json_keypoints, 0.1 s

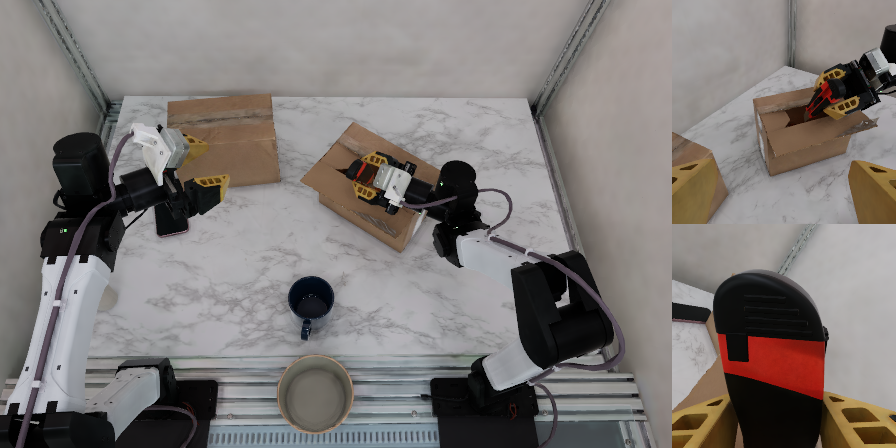R 367 -69 237, 48 88 -4, 73 -37 58, 39. L 293 177 361, 54 -82 -18, -84 -55 0, 67. Camera -157 6 973, 49 -3 -87, -1 -100 3
{"right": {"points": [310.1, -174.3, 241.6, 345.9, -58.0, 220.5, 388.5, -79.7, 254.4]}, "left": {"points": [228.2, 275.9, 382.4, 256.6, 153.3, 361.4, 329.0, 200.7, 361.3]}}

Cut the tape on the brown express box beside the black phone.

{"right": {"points": [311.1, -174.4, 234.3, 359.2, -64.4, 225.2, 373.6, -71.6, 237.1]}, "left": {"points": [228.2, 275.9, 382.4, 256.9, 153.5, 361.4, 328.9, 200.6, 361.3]}}
